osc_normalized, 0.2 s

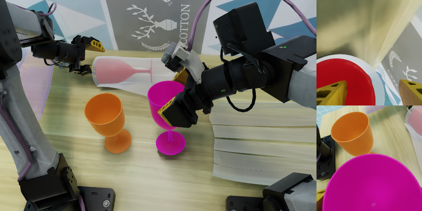R 185 6 187, 5 81 -58, 96 -21 -21, 81. L 420 238 59, 36 -72 -60, 87 3 49, 56. Camera -84 -5 568, 55 7 -83, 7 -100 -4

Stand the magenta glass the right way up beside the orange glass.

[-0.078, 0.105, -0.146, 0.003, -0.091, 0.107, -0.44, 0.000, 0.000, 0.000, 0.000, 0.000, 0.000, -0.19]
